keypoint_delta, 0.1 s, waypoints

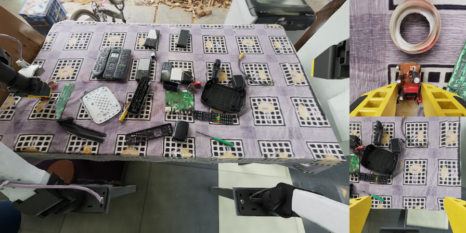R 356 233 216, 1 89 46, 100 0 -2, 94. L -556 513 335, -3 99 12, 100 2 9, 28. Camera 542, 0 91 42, 100 0 0

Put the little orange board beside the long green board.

R500500500495500500504500500 L499502500477499499533501505
